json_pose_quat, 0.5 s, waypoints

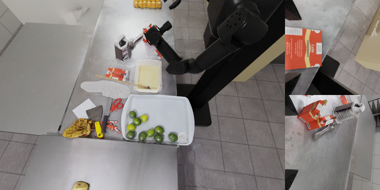R 267 -436 200, 75 34 -56, 39 -92 -2, 103. L 240 -141 39, -49 -30 -82, -51 86 -1, 103. Camera 366 705 857, 4 -44 -90, -100 -7 -1
{"right": {"position": [0.267, -0.436, 0.200], "rotation": [0.104, -0.867, -0.172, -0.455], "gripper": 0.103}, "left": {"position": [0.240, -0.141, 0.039], "rotation": [0.289, 0.253, -0.920, 0.085], "gripper": 0.103}}

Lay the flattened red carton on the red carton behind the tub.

{"left": {"position": [0.239, -0.131, -0.004], "rotation": [0.282, 0.241, -0.922, 0.111]}}
